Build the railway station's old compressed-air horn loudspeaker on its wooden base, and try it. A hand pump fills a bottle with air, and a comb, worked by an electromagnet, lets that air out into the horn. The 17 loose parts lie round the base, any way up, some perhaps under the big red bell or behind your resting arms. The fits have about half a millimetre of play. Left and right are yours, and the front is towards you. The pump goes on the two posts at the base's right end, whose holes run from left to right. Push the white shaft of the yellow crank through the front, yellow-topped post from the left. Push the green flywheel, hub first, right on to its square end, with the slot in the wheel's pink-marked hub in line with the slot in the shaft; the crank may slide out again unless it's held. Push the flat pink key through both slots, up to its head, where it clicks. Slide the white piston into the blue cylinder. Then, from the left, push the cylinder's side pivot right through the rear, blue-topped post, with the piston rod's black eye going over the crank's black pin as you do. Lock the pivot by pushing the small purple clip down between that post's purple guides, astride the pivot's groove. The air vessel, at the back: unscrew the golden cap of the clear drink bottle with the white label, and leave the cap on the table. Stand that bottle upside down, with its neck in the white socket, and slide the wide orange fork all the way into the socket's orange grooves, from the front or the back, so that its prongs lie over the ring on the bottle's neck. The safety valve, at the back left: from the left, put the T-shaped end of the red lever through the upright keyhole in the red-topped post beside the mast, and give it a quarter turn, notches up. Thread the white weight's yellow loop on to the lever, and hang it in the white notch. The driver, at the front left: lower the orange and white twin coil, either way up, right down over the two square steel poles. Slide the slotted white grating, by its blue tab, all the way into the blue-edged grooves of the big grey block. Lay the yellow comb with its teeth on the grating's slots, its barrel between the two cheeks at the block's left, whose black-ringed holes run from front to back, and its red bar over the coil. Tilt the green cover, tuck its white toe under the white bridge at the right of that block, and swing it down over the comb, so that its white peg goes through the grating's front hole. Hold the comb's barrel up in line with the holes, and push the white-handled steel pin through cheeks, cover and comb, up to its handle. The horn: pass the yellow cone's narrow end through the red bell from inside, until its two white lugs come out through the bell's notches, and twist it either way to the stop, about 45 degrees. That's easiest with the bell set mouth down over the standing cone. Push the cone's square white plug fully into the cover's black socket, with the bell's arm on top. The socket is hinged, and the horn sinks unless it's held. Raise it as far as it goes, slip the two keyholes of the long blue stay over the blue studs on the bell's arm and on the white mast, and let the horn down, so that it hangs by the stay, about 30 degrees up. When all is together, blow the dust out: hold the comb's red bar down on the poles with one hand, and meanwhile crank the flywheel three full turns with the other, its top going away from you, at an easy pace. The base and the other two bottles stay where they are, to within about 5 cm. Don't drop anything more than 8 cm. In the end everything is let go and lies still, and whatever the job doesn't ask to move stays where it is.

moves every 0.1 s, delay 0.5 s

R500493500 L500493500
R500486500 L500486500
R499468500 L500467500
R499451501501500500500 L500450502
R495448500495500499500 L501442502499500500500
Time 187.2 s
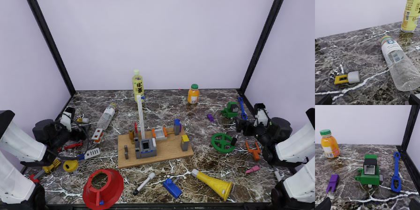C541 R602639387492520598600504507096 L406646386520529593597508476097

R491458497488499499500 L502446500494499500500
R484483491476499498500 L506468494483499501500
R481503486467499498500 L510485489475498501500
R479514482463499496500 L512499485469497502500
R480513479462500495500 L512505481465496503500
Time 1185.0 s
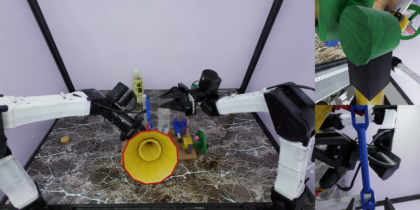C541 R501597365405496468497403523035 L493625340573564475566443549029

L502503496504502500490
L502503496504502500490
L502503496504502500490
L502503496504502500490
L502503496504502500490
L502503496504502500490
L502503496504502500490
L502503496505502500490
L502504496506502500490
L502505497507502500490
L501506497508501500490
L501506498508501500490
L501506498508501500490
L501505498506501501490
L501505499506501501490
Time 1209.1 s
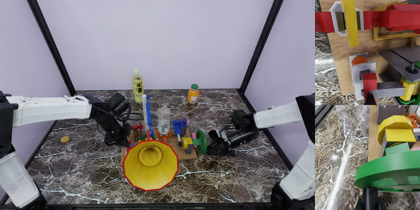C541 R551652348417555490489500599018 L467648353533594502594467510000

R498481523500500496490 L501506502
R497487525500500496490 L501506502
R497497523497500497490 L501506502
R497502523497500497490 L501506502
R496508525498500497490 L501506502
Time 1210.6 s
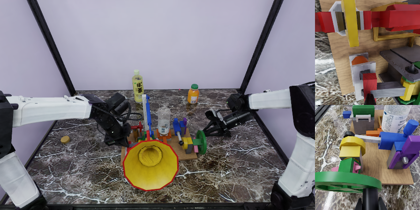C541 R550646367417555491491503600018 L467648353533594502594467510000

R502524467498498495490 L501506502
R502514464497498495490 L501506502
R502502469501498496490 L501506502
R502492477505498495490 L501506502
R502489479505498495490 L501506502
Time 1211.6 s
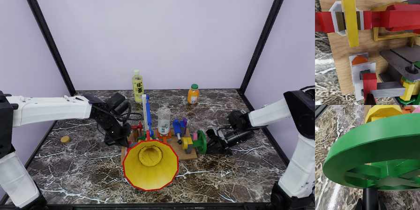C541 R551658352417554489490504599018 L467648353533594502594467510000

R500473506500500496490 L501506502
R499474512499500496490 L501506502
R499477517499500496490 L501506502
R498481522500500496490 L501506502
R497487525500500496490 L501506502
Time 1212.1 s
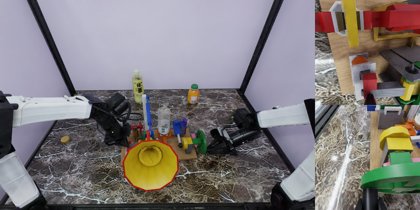C541 R551650348417555491489500599018 L467648353533594502594467510000

R497497522497500496490 L501506502
R497501519497500496490 L501506502
R497503517499500496490 L501506502
R498503512499499496490 L501506502
R498504510500499496490 L501506502
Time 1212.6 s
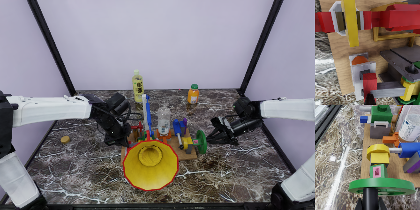C541 R551640354417555492490499599018 L467648353533594502594467510000

R498505510500499496490 L501506502
R498506511501499496490 L501506502
R498507511501499496490 L501506502
R498508512501499496490 L501506502
R498508511501499497490 L501506502
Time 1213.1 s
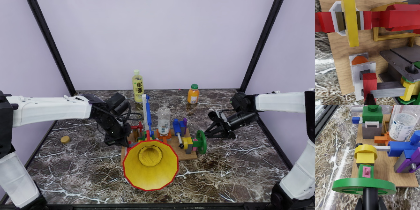C541 R550640360417555491490502599018 L467648353533594502594467510000

R498507509502499497490 L501506502
R498506507502499497490 L501506502
R498504505503499496490 L501506502
R498504505503499496490 L501506502
R498504505503499496490 L501506502
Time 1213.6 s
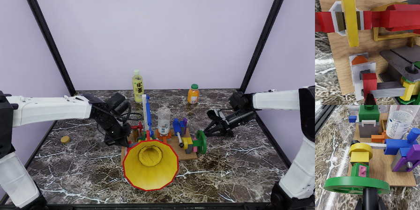C541 R550641363417555490490503599018 L467648353533594502594467510000

R498504505503499496490 L501506502
R499504505502499496490 L501506502
R499504504502499496490 L501506502
R499503503501499497490 L501506502
R500502501 L501506502
L501506502
L501506502
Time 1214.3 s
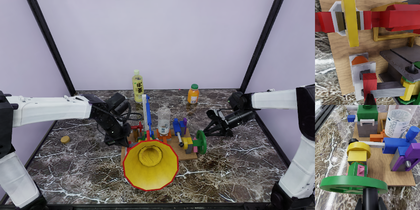C541 R550642364417555490490503599018 L467648353533594502594467510000

L501506502
R499508503 L501506502
R499516508 L501506502
R499524508 L501506502
R499528506 L501506502
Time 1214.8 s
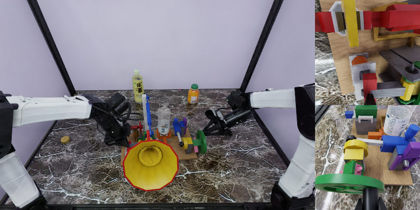C541 R550642365419558490489501599018 L467648353533594502594467510000

R500528499 L501506502
R500527493 L501506502
R500526486 L501506502
R499524481 L501506502
R500519476 L501506502
R500514473 L501506502
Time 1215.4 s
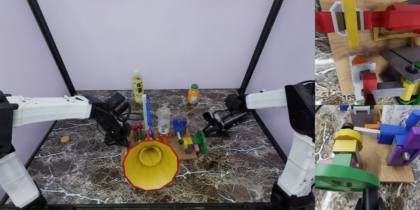C541 R550649368420558490489503599018 L467648353533594502594467510000

R500505475504500501490 L501506502
R501499475505500500490 L501506502
R502493473503500500490 L501506502
R503489471 L501506502
R502483473 L501506502
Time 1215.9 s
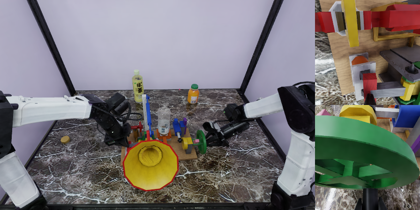C541 R550658361419558488489506599018 L467648353533594502594467510000

R501477474 L501506502
R500472479497500501490 L501506502
R500467483496500502490 L501506502
R499466491497501503490 L501506502
R499464500497502503490 L501506502
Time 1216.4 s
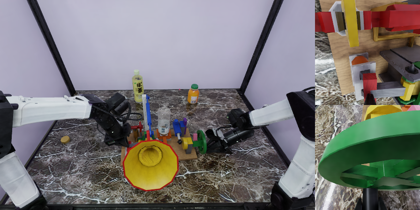C541 R551658354420559491489499599018 L467648353533594502594467510000

R499465508498502503490 L501506502
R498466515499502503490 L501506502
R497471523500502504490 L501506502
R497476529502502504490 L501506502
R497487533502502504490 L501506502
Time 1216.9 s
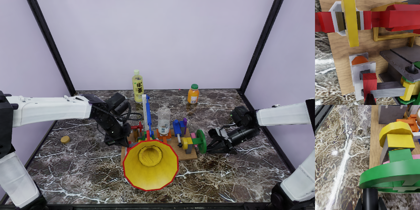C541 R552650348421560490488501599018 L467648353533594502594467510000

R497498532501502502490 L501506502
R498508525 L501506502
R498513522 L501506502
R499518518 L501506502
R499521515 L501506502
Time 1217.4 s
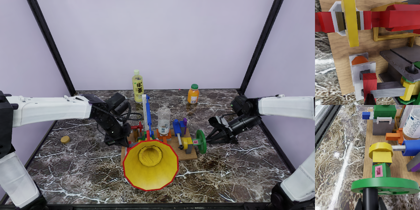C541 R551640355420559489488502599018 L467648353533594502594467510000

R499524509 L501506502
R499525505 L501506502
R500525498 L501506502
R500526493 L501506502
R500526486500500503490 L501506502
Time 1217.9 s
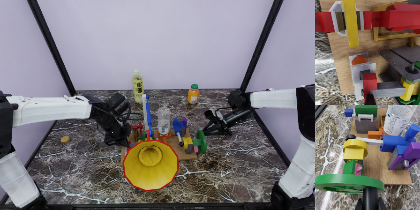C541 R550643366420559491489500599018 L467648353533594502594467510000

R499523481500499503490 L501506502
R500518477500499503490 L501506502
R500514475501500504490 L501506502
R500507474502500503490 L501506502
R501501473504500502490 L501506502
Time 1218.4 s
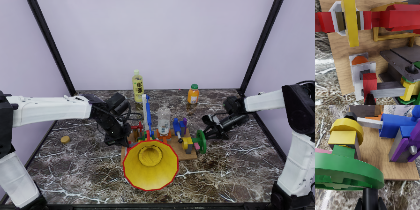C541 R550653367421560490489502599018 L467648353533594502594467510000

R502493474504500500490 L501506502
R503489471 L501506502
R502482473 L501506502
R501478474 L501506502
R500474479497501502490 L501506502
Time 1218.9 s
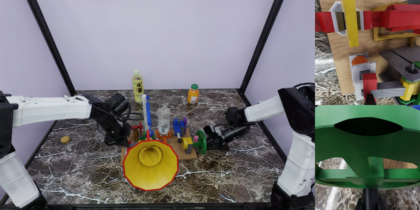C541 R550659358419557488489504599018 L467648353533594502594467510000

R500472482496501503490 L501506502
R499474487496501504490 L501506502
R498477491496501504490 L501506502
R498482494496501504490 L501506502
R498486496497501503490 L501506502
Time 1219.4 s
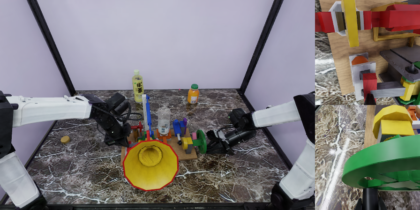C541 R551656351421560491488498599018 L467648353533594502594467510000

R498488496497501504490 L501506502
R498489496498501504490 L501506502
R498489496498501504490 L501506502
R498489496498501504490 L501506502
R498490497498501504490 L501506502
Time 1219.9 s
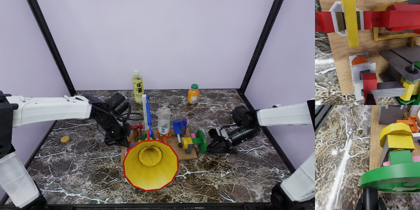C541 R552650348421561490488500599018 L467648353533594502594467510000

R498492497498501503490 L501506502
R498495497498501503490 L501506502
R498497498 L501506502
R499498498 L501506502
R499499498 L501506502
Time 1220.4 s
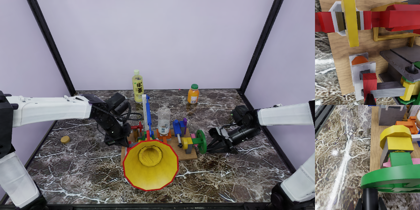C541 R552649348421560490488500599018 L467648353533594502594467510000

R499500498 L501506502
R499500498 L501506502
R499501498 L501506502
R499501498 L501506502
R499501498 L501506502
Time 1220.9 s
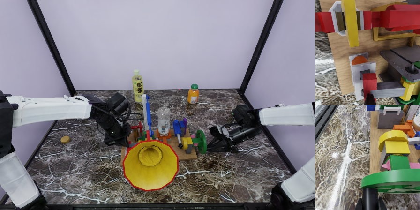C541 R552648348420559491489501599018 L467648353533594502594467510000

R499501498 L501506502
R499501498 L501506502
L501506502
L501506502
L501504502
L501502502
L501498501
L501493501
R500500499500500500523 L500487501
R500500499500500500523 L500481500
R500500500500500500519 L500476500
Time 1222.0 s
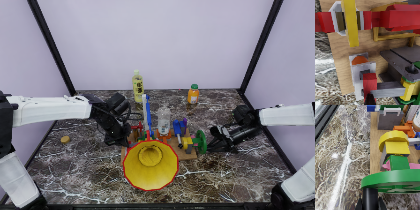C541 R551648348419558491489501599018 L467648353533594502594467510000

R501499502 L500473500
R501499503 L498473497
R501499503 L496475495
R500499503 L495478494
R500499503 L495478494
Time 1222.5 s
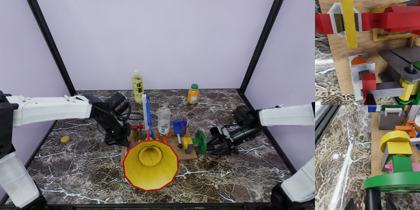C541 R551648347419557490489502599039 L468648353533594502594467510000

R500499503 L495476495
R500499503 L496475495
R500500503 L496477495
R500500503 L495480495
R501500503 L495483494
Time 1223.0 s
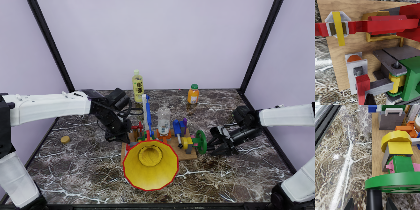C541 R551648347419557490489503599039 L469644354533594503594466510000

R501500502 L495483494
R501501502 L496483495
L496483495
L496483496
L497486496
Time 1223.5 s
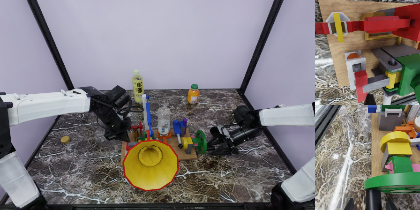C541 R551647347419557490489502599039 L469642354533594502594467510000

L497491497
L498497498
L499502500
L500503501
L500502502
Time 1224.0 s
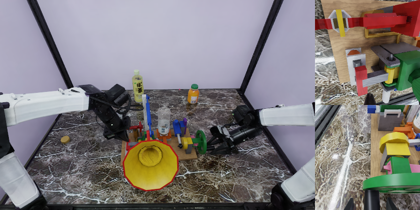C541 R551647347419557490489502599039 L468639353533594502594467510000

L500502502
L500502502
L501502502
L501502502
L501502502
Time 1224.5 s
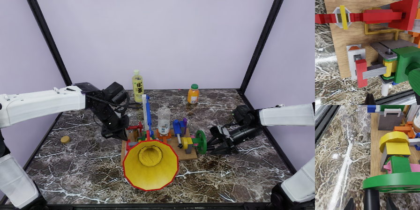C541 R551647348419558490489501599039 L467637352533594502594467510000

L501502501
L501502501
R502499500 L494499501501501500500
R504497500 L486496501503502501500
R510493501 L473490501507504502500
R516490500 L461484500510506504500
R518489499 L455481498511506504500
R518488496496503499500 L451480497511507506500
R518488494495505498500 L450485494510508507500
R519486494494507498500 L447488493510508508500
R514487495496505498500 L460494493506506507500
R512486496496508498500 L460492493507507507500
R511487495495511497500 L460492493507508507500
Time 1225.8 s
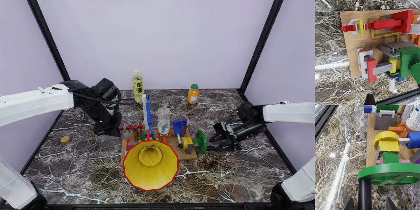C541 R555644350419558493490498599039 L460631354533594511594467503000

R513485496493516496500 L452490493509508508500
R511489495493514497500 L462492492507506507500
R510493494490515497500 L462491492507507507500
R511496493488516497500 L462493492507508507500
R513495493488519496500 L453492493507509508500
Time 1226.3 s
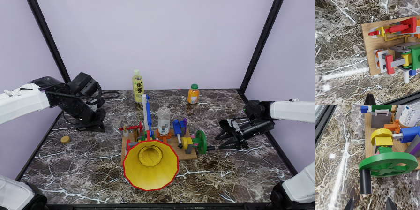C541 R560640350420559497496501600039 L446625354529593521596472493000

R511496493490516497500 L465495492505508506500
R511495493490517496500 L467493491506509506500
R512496494488519496500 L467493492506510506500
R513497495488520496500 L463492493507509505500
R516492496488524495500 L468491492507509504500
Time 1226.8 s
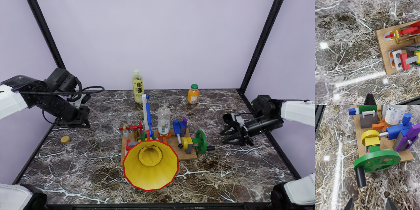C541 R564634352422563508512502599039 L431618355525592531597479485000

R518490497488527495500 L477493491505510503500
R520488499487530494500 L490498492502510501500
R522485501487531494500 L497501493500508500500
R523483503488532493500 L503501494500506499500
R523482503488533493500 L504501495500504498500
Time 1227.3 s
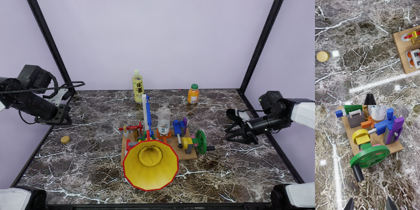C541 R567630352428567518530506595039 L416613355519589541597489480000

R523483502488533493500 L504501496500503498500
R523483501488533493500 L504501496499502497500
R522484501489532493500 L503501496499502498500
R521487500490530493500 L502502497
R518490499492525495500 L500502498
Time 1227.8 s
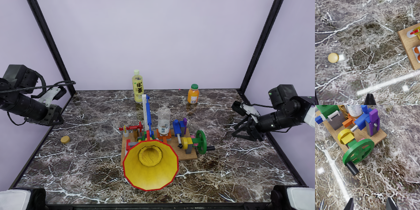C541 R573624352441574532558512581039 L411612354518588543596493473000

R516492499493522495500 L500502498
R515493500494519496500 L499502499
R513492500496517496500 L499502499
R512493501496516496500
R510496501496513497500
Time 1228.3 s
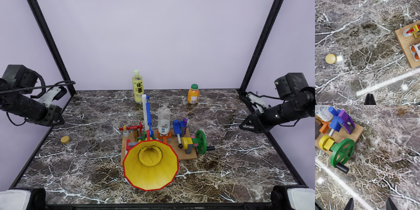C541 R579616353460582540582513556039 L412611353521588542595491470000

R509496502496513497500
R510496502497513497500
R508497502498510497500
R506498502499508498500
R504500502499505499500
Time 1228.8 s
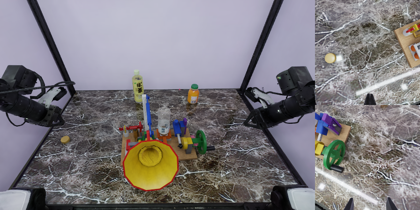C541 R583612352472586542592511538039 L412612353521588542595491470000

R503500502499504499500
R503500503500503499500
R503499503500503499500
R502499503
R501499502
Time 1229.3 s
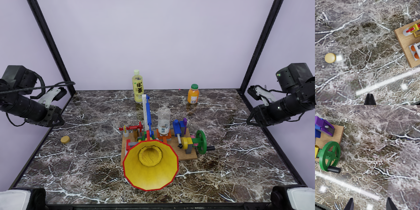C541 R585611352477588542595510531039 L412612353521588542595491470000

hold
hold
hold
hold
hold
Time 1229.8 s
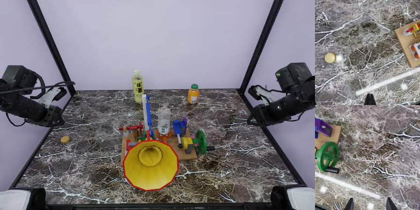C541 R586611353479588541595510528039 L412612353521588542595491470000

hold
hold
hold
hold
hold
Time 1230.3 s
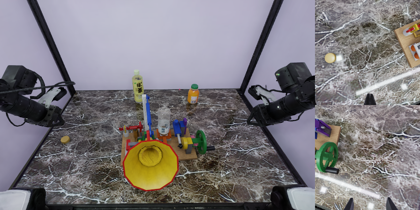C541 R586611353479589542596510527039 L412612353521588542595491470000

hold
hold
hold
hold
hold
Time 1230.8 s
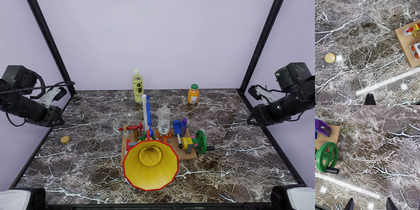C541 R586611353479589542596510527039 L412612353521588542595491470000

done
